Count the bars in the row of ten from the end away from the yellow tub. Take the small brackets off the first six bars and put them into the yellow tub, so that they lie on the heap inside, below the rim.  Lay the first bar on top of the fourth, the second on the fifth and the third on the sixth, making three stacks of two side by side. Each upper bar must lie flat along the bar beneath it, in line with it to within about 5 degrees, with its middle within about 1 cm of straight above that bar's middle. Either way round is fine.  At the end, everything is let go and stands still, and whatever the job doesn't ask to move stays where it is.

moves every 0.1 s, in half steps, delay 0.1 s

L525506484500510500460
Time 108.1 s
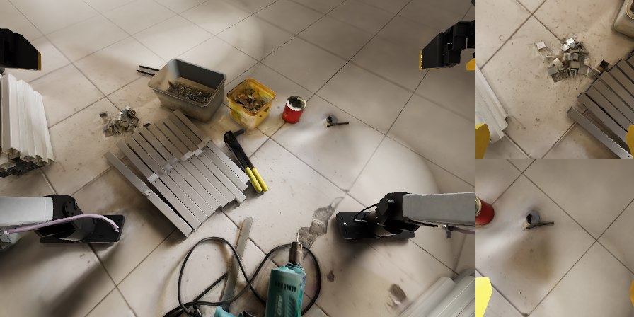C562 R612556341499587549600498506094 L390560338501590544600499499094

L549512466498522502460
L562510455500528502463
L569502450504532502481
L573504448504534502492
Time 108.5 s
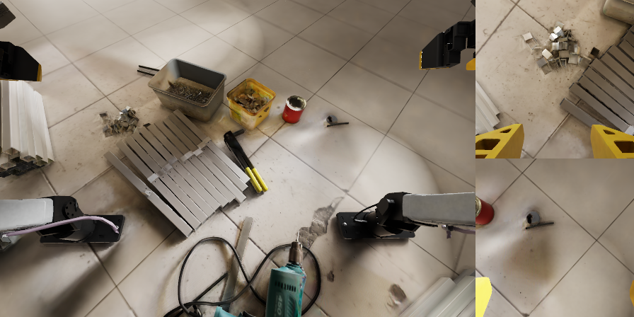C562 R612556341499587549600498506094 L397563333505591540599499490041

L571508452502532502500
L569510452502532502500
L567510450502532502500
L563510451500528502500
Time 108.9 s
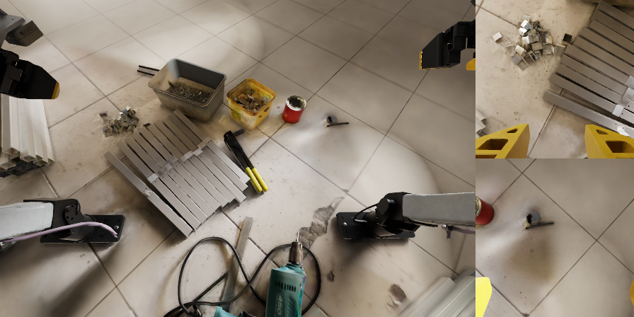C562 R612556341499587549600498506094 L411566324513592538594500467037

L563510449500526502500
L565512452500526500500
L561512451500524500500
L560510453500522500500
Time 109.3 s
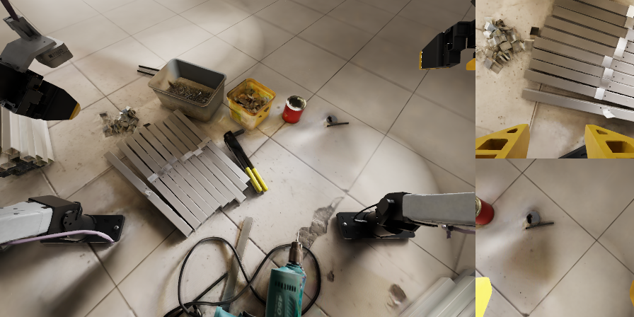C562 R612556341499587549600498506094 L422568317518592533587501451037

L560510455500522500500
L556510459500520500500
L537504473502510498500
L530502481504506496500
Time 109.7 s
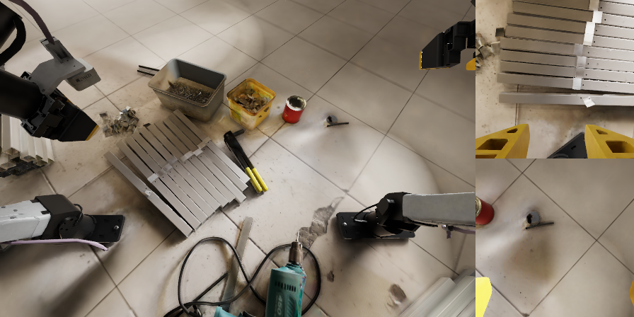C562 R612556341499587549600498506094 L432571309522594528578501437037

L528500482504506496500
L528500480502508496500
L525500484502508496500
L521500488502506498500
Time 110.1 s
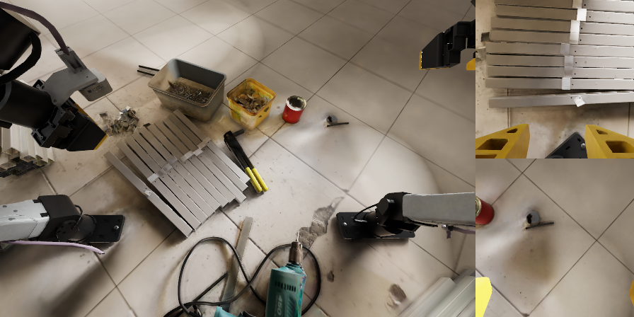C562 R612556341499587549600498506094 L437572306523594526573501432037

L519500490
L517500491502504498500
L517500493
L517502493502504498500
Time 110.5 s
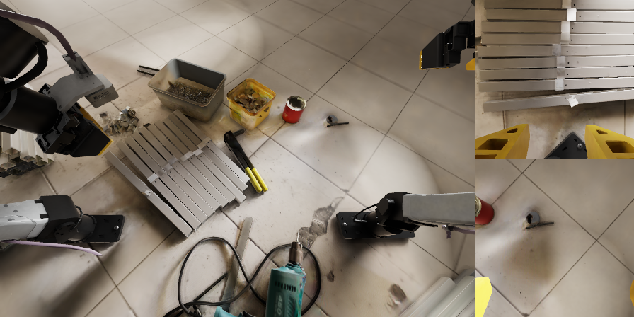C562 R612556341499587549600498506094 L440572303525594525570501429037

L517502493
L512500497
L508498501
L506498503
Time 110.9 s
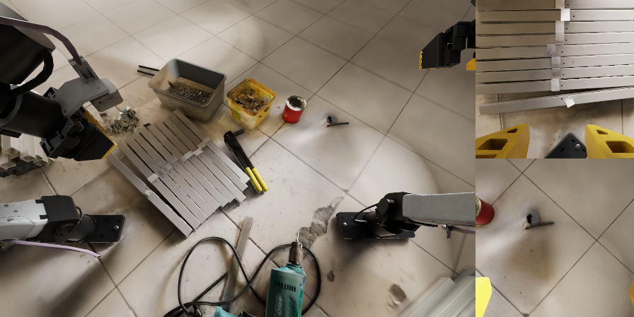C562 R612556341499587549600498506094 L441573302525594525569501428037

L506498503
L506498503
L504498502
hold
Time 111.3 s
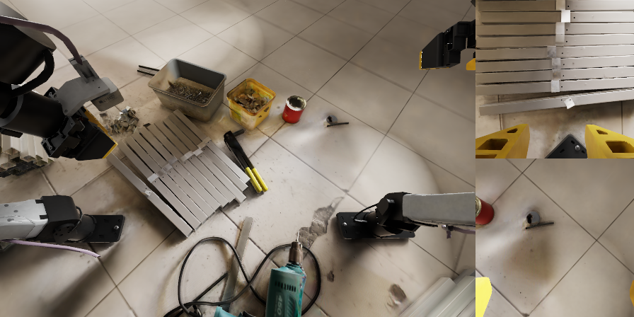C562 R612556341499587549600498506094 L442573302525593525569501428037

hold
hold
hold
L499528492492490505500
L497556484483478511500
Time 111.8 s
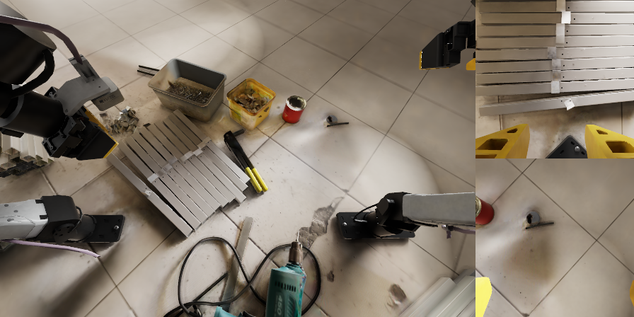C562 R612556341499587549600498506094 L442573302525593526570501428037

L496576480477468514500
L498580480475462514500
L498580480477458514500
L496580480477456514500
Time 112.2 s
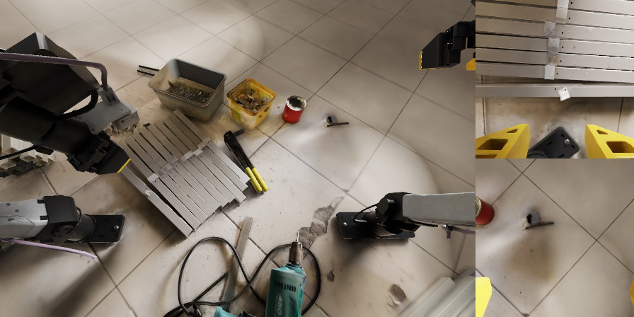C562 R612556341499587549600498506094 L442586299514598517578499438037

L496580480477456514500
L496580478475456514500
L498572478473458514500
L498564476473458514500
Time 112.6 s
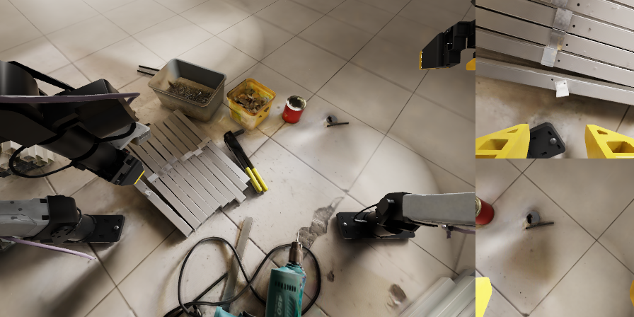C562 R612556341499587549600498506094 L441601296500600506591502458037

L502556480479470506500
L501548484488480501500
L499540488492488499500
L499532490492494499500
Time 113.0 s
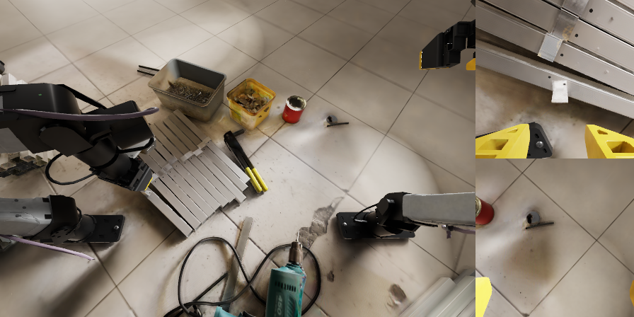C562 R612556341499587549600498506094 L441610295497600500595503468037

L501526490494496499500
L501522490494498499500
L501520492494498499500
L501520492494500499500
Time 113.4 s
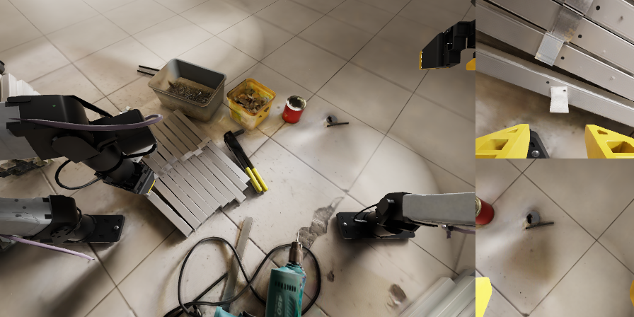C562 R612556341499587549600498506094 L441614295497600500595503470037

L501520492494500499500
L499518490494500501500
L499510492
L501506492
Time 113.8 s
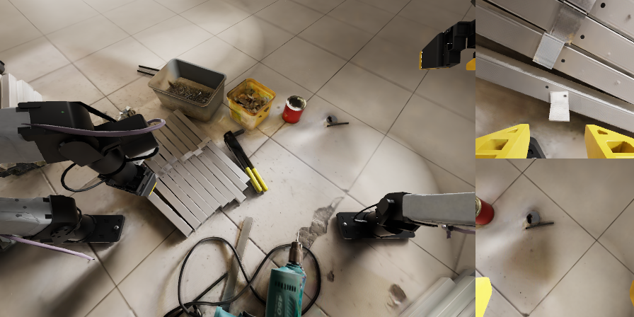C562 R612556341499587549600498506094 L440617295497600499595503470037

L503502494
L503502494
L503502494
L503502494
L503500494
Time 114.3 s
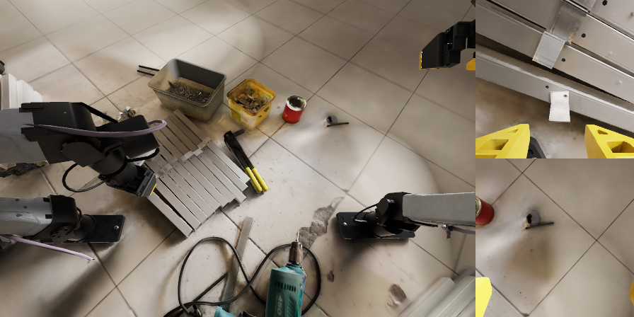C562 R612556341499587549600498506094 L440617294496600498595503470037

L500500496
hold
hold
hold
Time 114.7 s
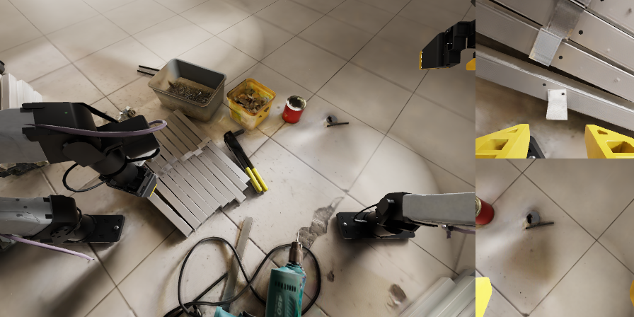C562 R612556341499587549600498506094 L441617294497600497595502470037

hold
L498506500
L496512498
L494516497500498502500
L496514498
L498514500
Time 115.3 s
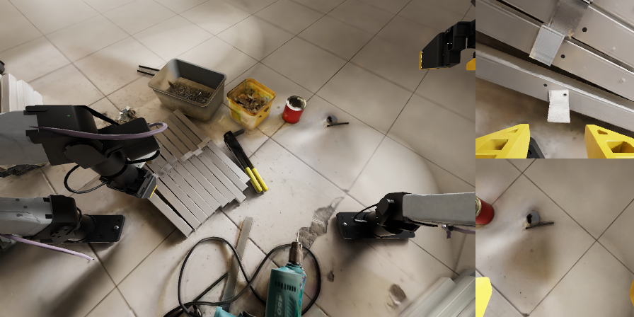C562 R612556341499587549600498506094 L440619293496600496596503471037

L498516500500496500500
L498516500
L498516500
L500518500
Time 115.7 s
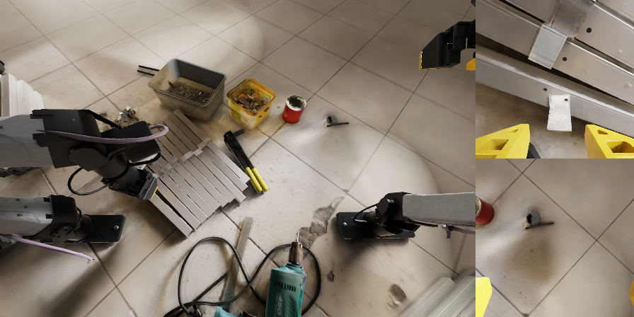C562 R612556341499587549600498506094 L440621293496600496596503471037

L498516500
L498516500
L500516502
L500514502
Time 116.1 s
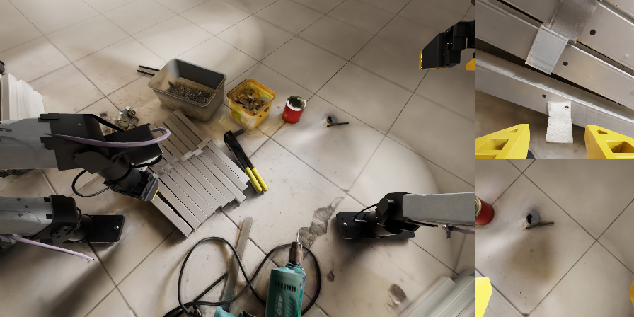C562 R612556341499587549600498506094 L440624293496600496596502472037

L500514500
L500516502
L500516500
L498516500
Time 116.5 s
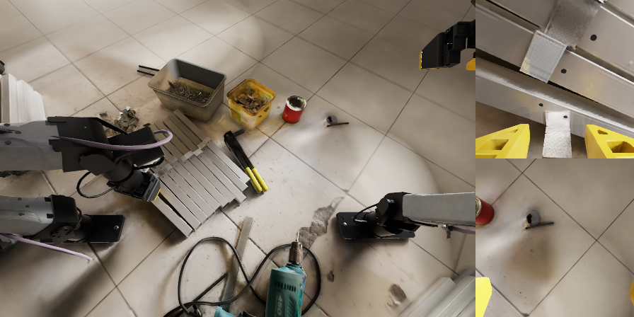C562 R612556341499587549600498506094 L440626293496600496596502472037

L498514500
L498514500
L498514500
L500514500
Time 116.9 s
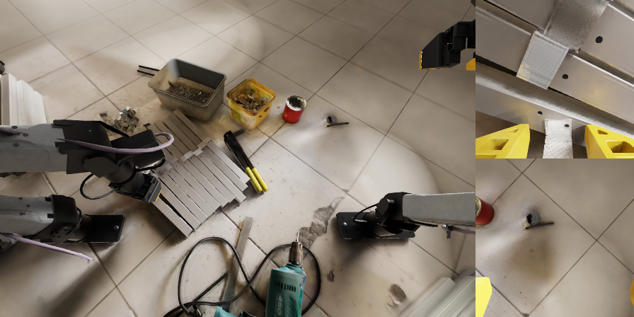C562 R612556341499587549600498506094 L440628293497600497596502472037

L500500500
L500500500500500500500
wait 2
L500500500500500500495
L500500500500500500495
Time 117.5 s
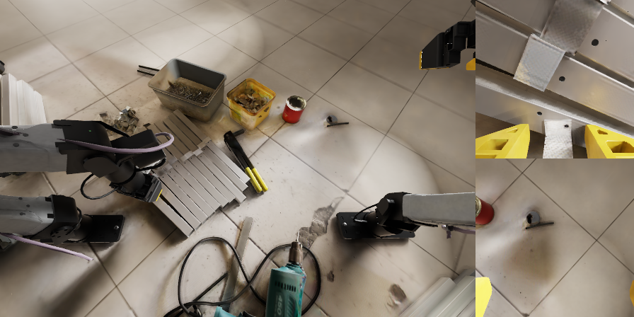C562 R612556341499587549600498506094 L441628293497600497596502472036

L500500502500500500491
L500500502500500500491
L500500502502500500491
L500500502502500500491
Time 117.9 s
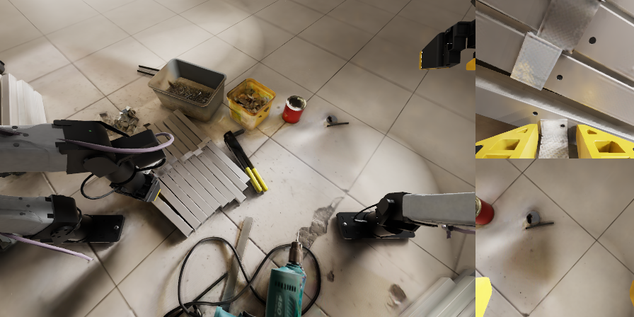C562 R612556341499587549600498506094 L441628293498600496596501472024

L498500502502500500491
L498500502502500500491
L498500502502500500493
L498500502502500500495
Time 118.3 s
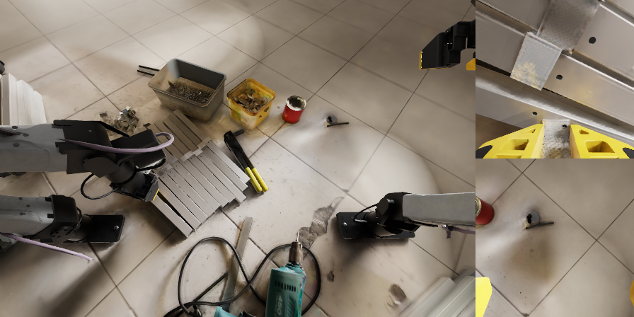C562 R612556341499587549600498506094 L441628293498600496596501472016

L498500502502500500495
L501462506502500500506
L505426510
L537410539509508493500
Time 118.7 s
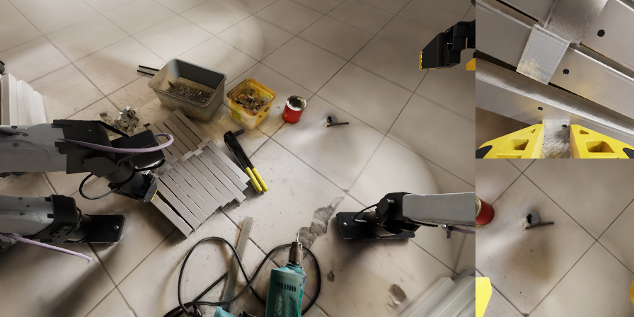C562 R612556341499587549600498506094 L439626292494600494596504472016

L570410570520516480500
L571434579520520482500
L560454576517522489500
L558462575517524491500
